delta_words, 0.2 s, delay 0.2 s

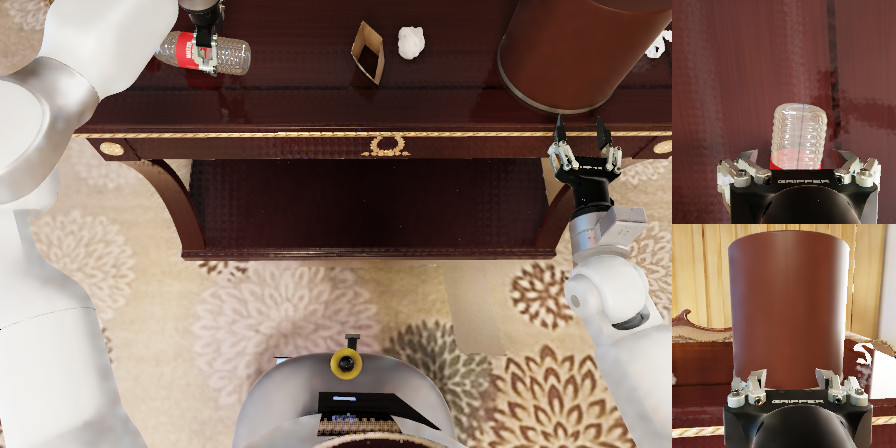R 402 726 469, 8 8 99, 100 0 -8, 60. L -215 749 630, -7 98 21, -8 20 -98, 89. Camera 785, 0 93 37, 100 0 0

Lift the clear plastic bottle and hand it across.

R right 0 tipaway 0 close 1 L right 0 close 41
